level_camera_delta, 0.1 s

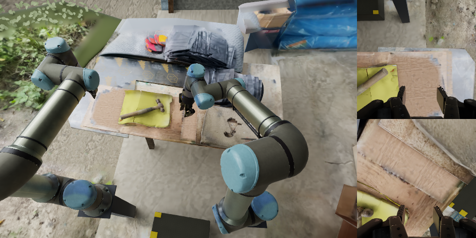R 32 935 569, -15 99 -7, 43 0 -90, 47. L -456 812 597, -1 100 0, -99 -1 17, 52. Camera 1087, 0 87 49, 100 0 0

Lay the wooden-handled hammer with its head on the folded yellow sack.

R562489461500500500499 L500500500500500500501
